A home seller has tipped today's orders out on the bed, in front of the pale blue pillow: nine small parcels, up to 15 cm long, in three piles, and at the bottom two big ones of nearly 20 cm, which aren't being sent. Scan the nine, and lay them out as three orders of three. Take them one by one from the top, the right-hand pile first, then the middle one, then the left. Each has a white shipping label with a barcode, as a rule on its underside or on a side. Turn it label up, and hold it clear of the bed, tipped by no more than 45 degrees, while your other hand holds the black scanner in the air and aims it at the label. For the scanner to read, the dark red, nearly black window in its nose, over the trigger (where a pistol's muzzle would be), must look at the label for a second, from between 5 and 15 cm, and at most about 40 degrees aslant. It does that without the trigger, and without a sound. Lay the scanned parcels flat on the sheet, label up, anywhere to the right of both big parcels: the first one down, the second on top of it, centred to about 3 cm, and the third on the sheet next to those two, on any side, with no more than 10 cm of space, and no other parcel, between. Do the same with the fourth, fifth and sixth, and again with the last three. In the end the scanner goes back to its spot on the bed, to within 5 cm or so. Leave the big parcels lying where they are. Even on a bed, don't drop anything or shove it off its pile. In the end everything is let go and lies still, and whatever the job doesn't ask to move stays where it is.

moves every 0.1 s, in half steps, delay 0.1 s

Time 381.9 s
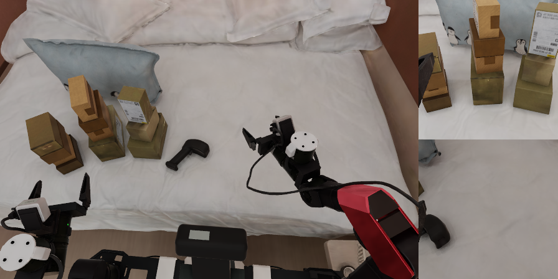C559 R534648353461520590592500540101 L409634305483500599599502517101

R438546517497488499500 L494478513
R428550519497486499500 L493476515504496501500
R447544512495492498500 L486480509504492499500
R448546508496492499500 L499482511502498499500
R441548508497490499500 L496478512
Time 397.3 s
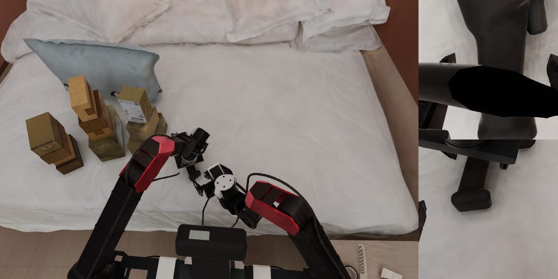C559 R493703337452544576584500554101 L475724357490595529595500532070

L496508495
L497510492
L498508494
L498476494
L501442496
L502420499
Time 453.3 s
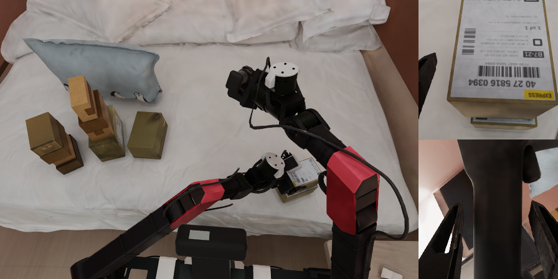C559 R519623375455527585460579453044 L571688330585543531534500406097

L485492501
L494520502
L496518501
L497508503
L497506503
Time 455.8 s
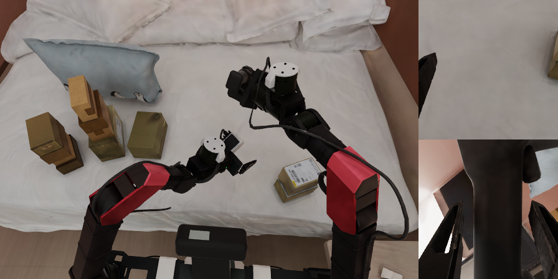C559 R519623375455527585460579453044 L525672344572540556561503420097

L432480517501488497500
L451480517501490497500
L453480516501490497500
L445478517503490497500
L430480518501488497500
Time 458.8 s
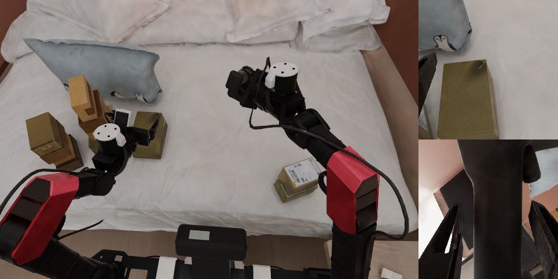C559 R519623375455527585460579453044 L443650362517524596598506481097

L452484508506486498500
L440482510508482497500
L424474512509476497500
L451482506506486498500
L454480507506486498500
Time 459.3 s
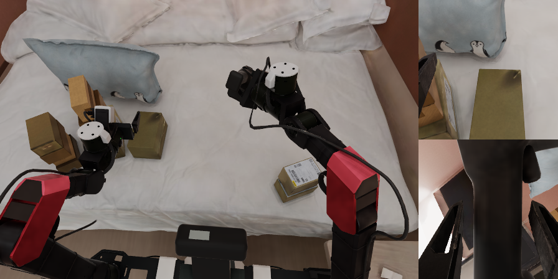C559 R519623375455527585460579453044 L428647365502519598600506497097

L440476510508482497500
L426472513509476497500
L450478509508484497500
L455478509508486499500
L441476512510482499500
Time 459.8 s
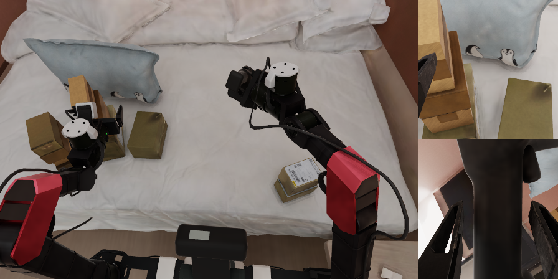C559 R519623375455527585460579453044 L415643366488515598599504511097

L431474513509480497500
L451480511506486498500
L461482509506488500500
L465486508506488498500
L465488508506490498500
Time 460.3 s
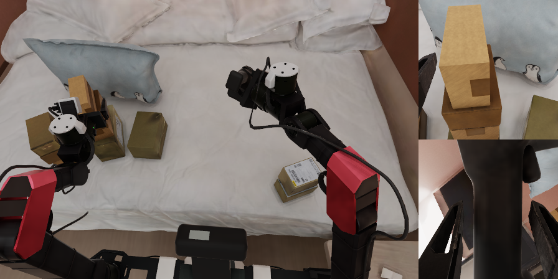C559 R519623375455527585460579453044 L403639368475511596597502525097

L473484507506492498500
L477486506504492499500
L482488504504494501500
L483492506
L485492505502496499500
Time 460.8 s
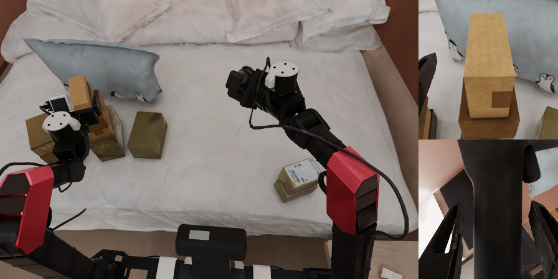C559 R519623375455527585460579453044 L397638369469509595595501531097

L485490505504496499500
L487490505504496499500
L491494503
L497492503
L499492503
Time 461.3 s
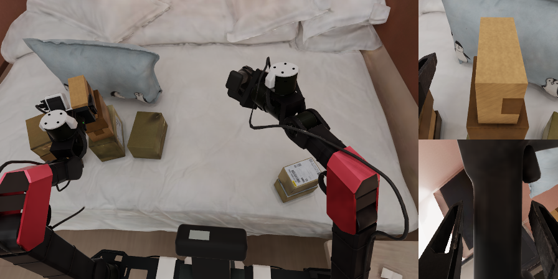C559 R519623375455527585460579453044 L394637370466508594594501534097

L499494503
L501496502
L501496502
L501496502
hold
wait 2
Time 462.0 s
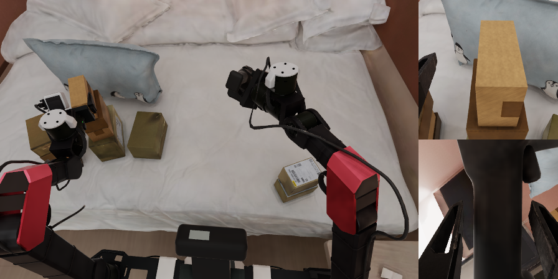C559 R519623375455527585460579453044 L394636370466508594594500534097

hold
L495524517488498496500
L488550534473494490500
L485564541478494493500
L485560543490498497500
L483562542
L480560541
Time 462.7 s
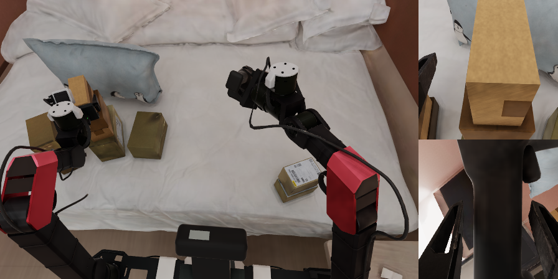C559 R519623375455527585460579453044 L391648378464521591593500537097

L484550533
L487542524
L494520513500500500460
L497506503500500500460
L500496500501500502460
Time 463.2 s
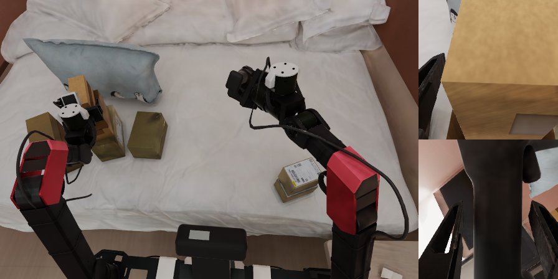C559 R519623375455527585460579453044 L388659384464522591593500537074

L499496498501500502460
L500496500503500501460
L500496500502500499460
L500494500500500500460
L502474493
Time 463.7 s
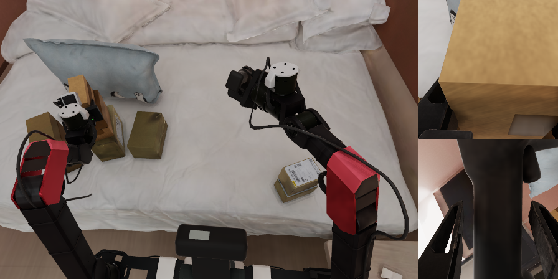C559 R519623375455527585460579453044 L388659384464522591593500537052

L504450488
L516428461
L528414435506500500490
L521440450
L512478481
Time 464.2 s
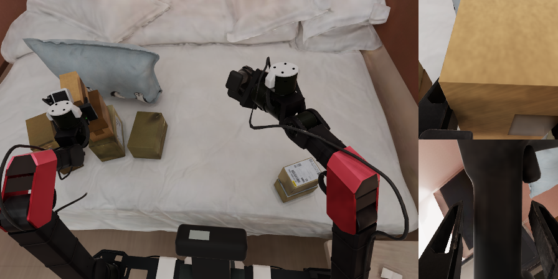C559 R519623375455527585460579453044 L390646376463521591593500538052

L502508499
L500510500
hold
hold
hold
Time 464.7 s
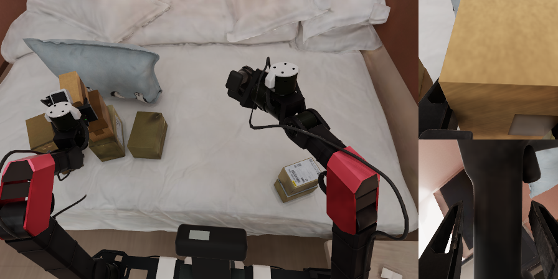C559 R519623375455527585460579453044 L391646374464522591593500537052

hold
L517498475491506503490
L534496450481510507490
L542488439479514507490
L545488440477514506490
L544494438475514507490
L540494446479514505490
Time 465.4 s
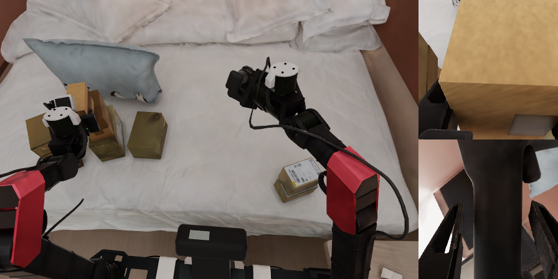C559 R519623375455527585460579453044 L399646362470537588595510529052

L541498448477514506490
L545510446468516507490
L533508467480512505490
L528516478480512503490
L531536474470514504490
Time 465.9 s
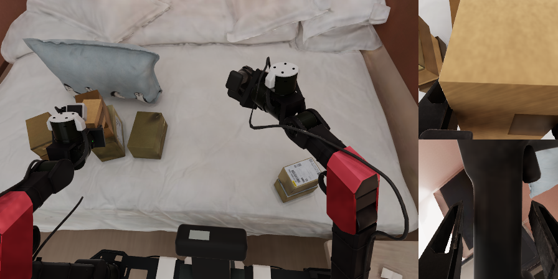C559 R519623375455527585460579453044 L408649351477554581597518515052

L538552474463516504490
L538556481463518502490
L536560483461518503490
L536560483461516503490
L538560482461516503490
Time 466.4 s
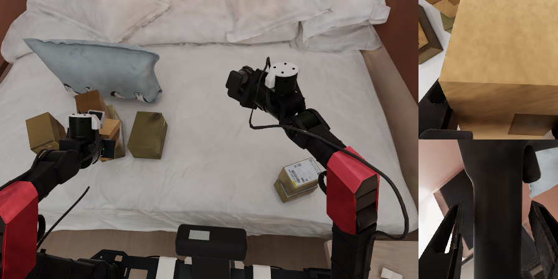C559 R519623375455527585460579453044 L416661344485576563598522497052

L538560481461518503490
L537560479461518503490
L535560479461516503490
L535562479461516503490
L535562479461518503490
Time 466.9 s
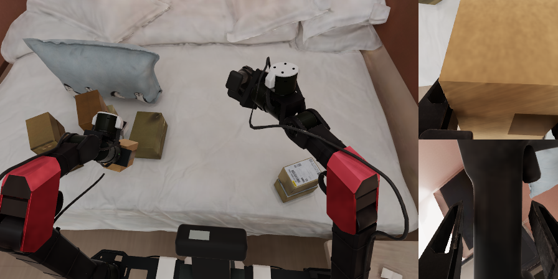C559 R519623375455527585460579453044 L424676339490592537595520478052

L537560479461518503490
L537562479461516503490
L537562479460516501490
L535562477458516502490
L532560476461516503490
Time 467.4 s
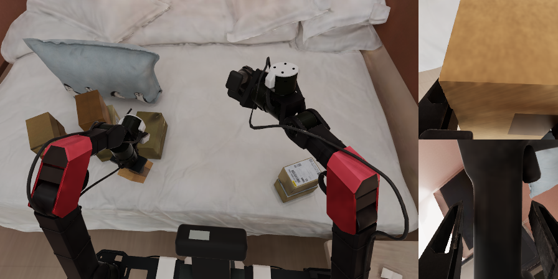C559 R519623375455527585460579453044 L432691334491599506591511460052

L533560478463516502490
L527556480469514502490
L521550486477510502490
L509544490485506501490
L504542494494504500490
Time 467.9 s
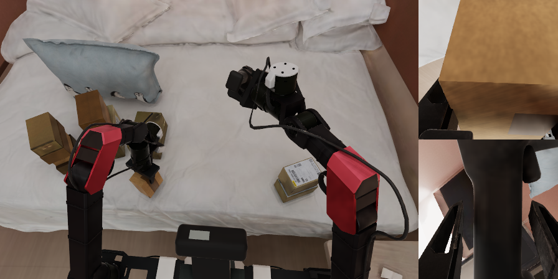C559 R519623375455527585460579453044 L438703330489598484587502450052

L501524496498502501540
L499510492496502501540
L500502494496502499540
L500502494497500499523
L499500492496500501508
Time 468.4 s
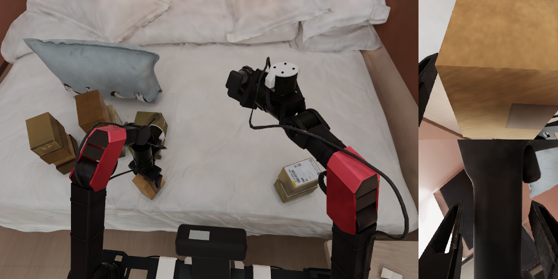C559 R519623375455527585460579453044 L439708330489598483586501449095

L500500494
L501500496
hold
hold
L500460500507500495500
L501418502512500492500
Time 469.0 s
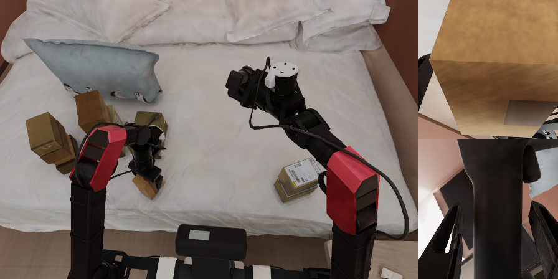C559 R519623375455527585460579453044 L439707329489598481586500449100

L496406508514498485500
L492422513510498480500
L479458514499494473500
L474480515493492468500
L470490517490492472500
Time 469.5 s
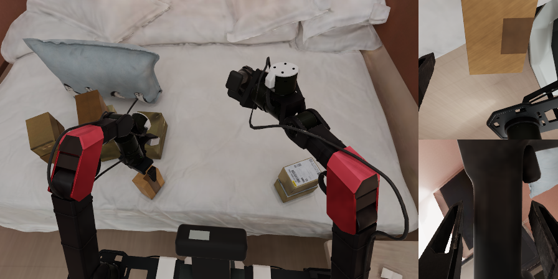C559 R519623375455527585460579453044 L439691331507599486585487449100

L474494515491492475500
L479498514493494481500
L486498509497496491500
L490498508497496491500
L490496508495498485500
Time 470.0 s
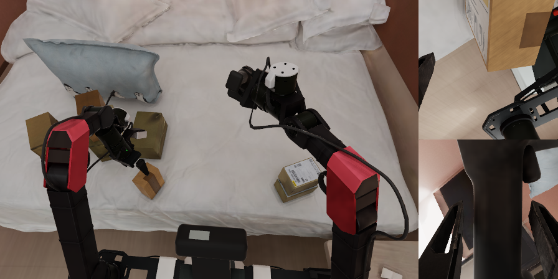C559 R519623375455527585460579453044 L434690333524595481584470455100

L484498508494496483500
L482500508495494485500
L487498506497496491500
L493498505483458506500
L496500501468420517500
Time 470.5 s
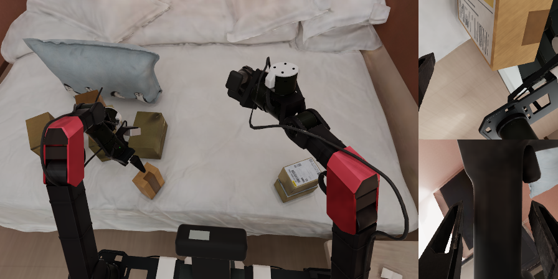C559 R519623375455527585460579453044 L432690335536591478583458464100

L498500501463410521500
L498500501463408521500
L498500501464408523500
L498500501465410523500
L498500501465410523500
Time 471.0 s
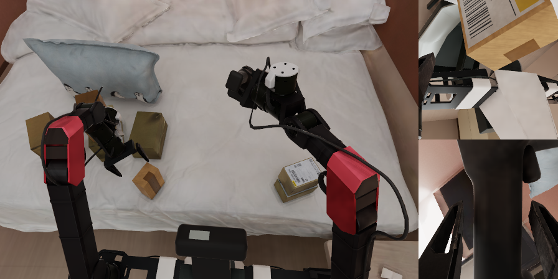C559 R519623375455527585460579453044 L432689335536590477584479550100

L498500501465408521500
L498500501479448512500
L498500501497488503500
hold
hold
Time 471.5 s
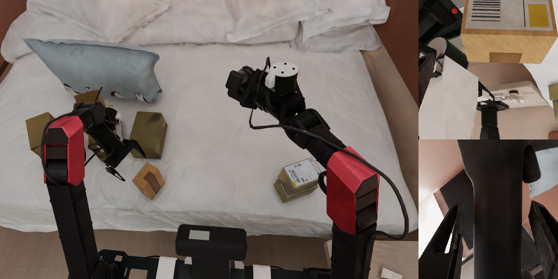C559 R519623375455527585460579453044 L432690335536590477552501586100

hold
hold
L511526496500500500500
L525554493
L526554489496502499500
L530558481496504499500
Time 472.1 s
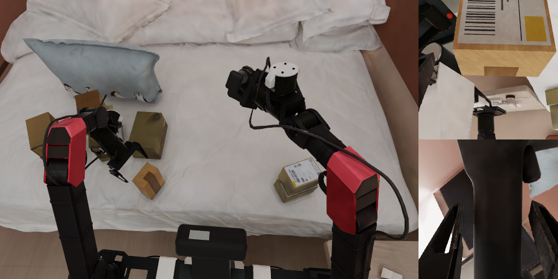C559 R519623375455527585460579453044 L433694335536591480550499586100

L528564482
L519544483
L514532485
L514530491
L510522492497500499460
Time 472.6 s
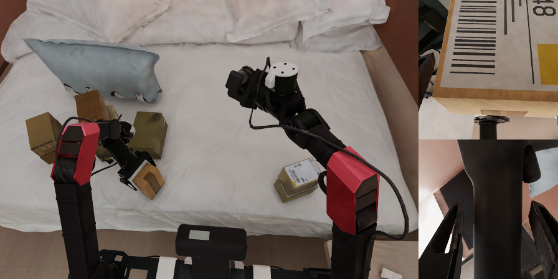C559 R519623375455527585460579453044 L439706332536591478552500586100

L506510494497500499460
L501504497500500500460
L499502498500500500460
L499502498498500501460
L499504498498500501460
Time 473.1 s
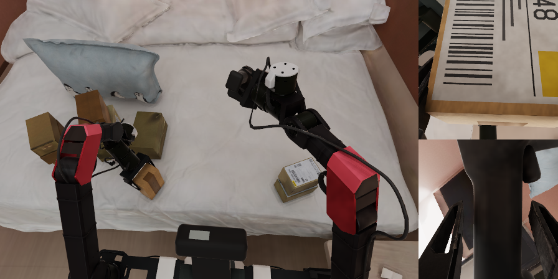C559 R519623375455527585460579453044 L440707332536591478552500586084

L505480502503502501490
L510456505505506502490
L526456514518516504490
L540464529534524505490
L548476530535528505490
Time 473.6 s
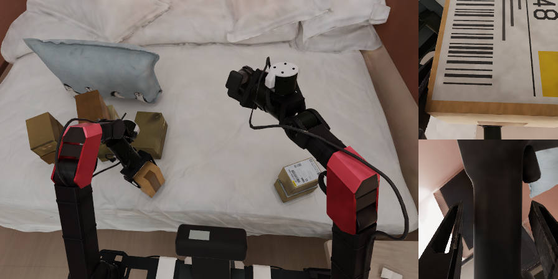C559 R519623375455527585460579453044 L442703333532593482557497582084

L547480526534528505490
L545482527532526506490
L547480526534526505490
L547478526534528507490
L546478524534528507490
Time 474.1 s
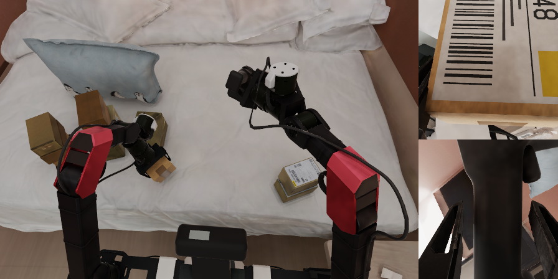C559 R519623375455527585460579453044 L453700340525597502574480564084

L549478525534528505490
L547478526534526505490
L547478526534526505490
L547476526534528505490
L549476525534528505490
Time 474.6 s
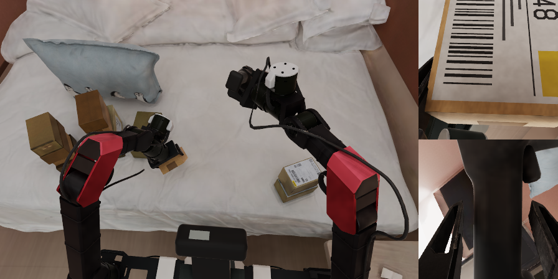C559 R519623375455527585460579453044 L463696346521595523588471538084

L550476527535526505490
L549476525535526505490
L547476526534526505490
L547476526534526505490
L548476528534526505490
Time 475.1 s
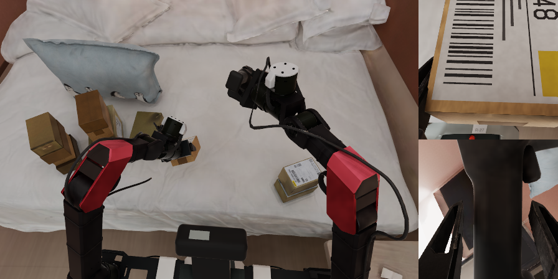C559 R519623375455527585460579453044 L474692353523587544595470508084

L549478525534526505490
L547480526534526505490
L547478526534526505490
L547478526534524505490
L549476525534524505490
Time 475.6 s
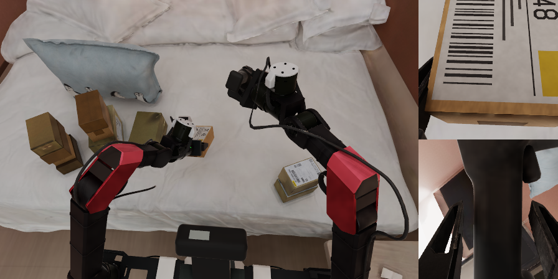C559 R519623375455527585460579453044 L485689360531574560595478478084

L549478525534526505490
L547478526534526505490
L547478526534524505490
L531482515520514502490
L528482514517512500490
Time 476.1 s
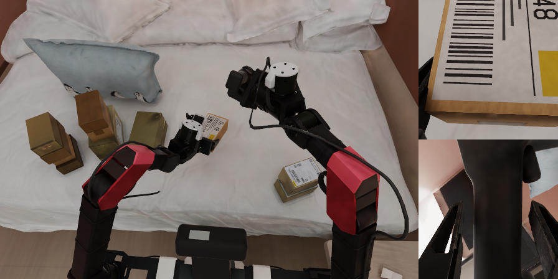C559 R519623375455527585460579453044 L495686366539560570589493456084

L529478517522516503490
L534476518523516500490
L523480511515510499490
L518478511513508500490
L519476512515508499490
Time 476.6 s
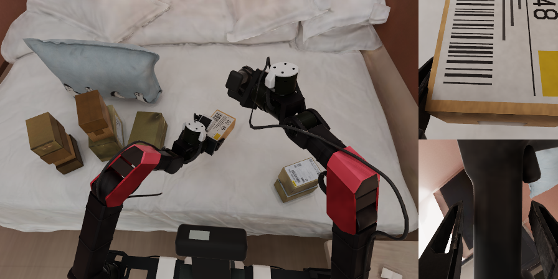C559 R519623375455527585460579453044 L501685368546553572584502445084

L521476512514508497490
L520480510515508499490
L518478511515510499490
L518478511515510499490
L514478510512506498490
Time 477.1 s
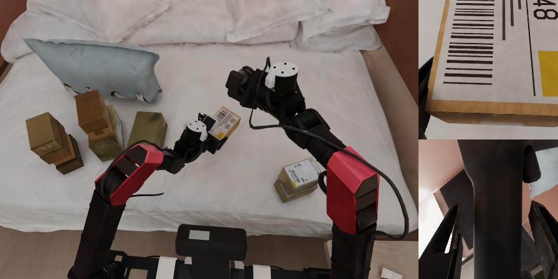C559 R519623375455527585460579453044 L504684370550547573579508440084

L509480507508502497490
L506482506
L504480505
L504482505
L503482503
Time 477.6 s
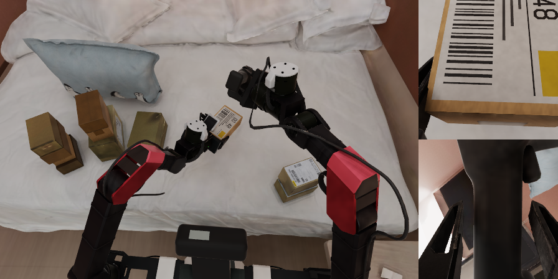C559 R519623375455527585460579453044 L505683370551545573578510439084

L503482503
L503486503
L503488503
L503492501
hold
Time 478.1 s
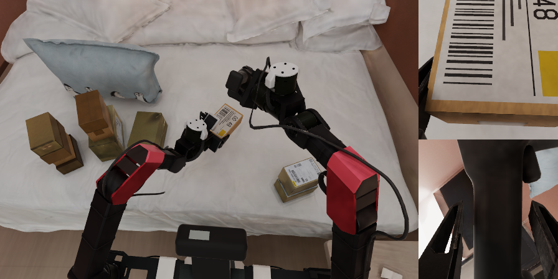C559 R519623375455527585460579453044 L506682371552544573578510439084

hold
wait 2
L525516491497506499490
L550532485497514499490
L564546478497518497490
L541540484496512499490
